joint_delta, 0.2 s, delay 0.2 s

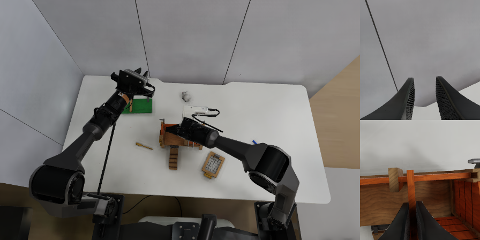R joints 55 114 -85 -24 55 70, 302 14 134, 35 0 -94, -2 -100 -1, 6. L joints -8 86 -52 36 -22 -25, 456 189 312, 90 -36 -23, -39 -92 -9, 22. Camera -32 36 968, 42 1 -91, 4 -100 1

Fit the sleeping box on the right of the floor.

R497500503508495490494 L500500500500500500501
